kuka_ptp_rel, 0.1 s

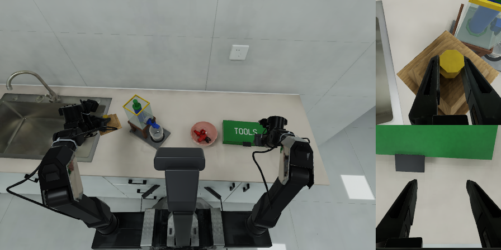R joints -12 95 -58 19 4 -8, 342 -387 111, 39 -2 -92, -3 -100 1, 50. L joints 14 83 -64 13 -26 16, 379 347 259, 74 -23 -63, -27 -96 4, 22. Camera -95 -14 981, 52 -1 -85, 0 -100 1

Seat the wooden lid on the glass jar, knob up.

R: GRIP(50.3)
L: PTP_REL {A1 -3.09, A2 0.52, A3 -7.20, A4 6.52, A5 4.05, A6 -2.13}
L: GRIP(0.0)
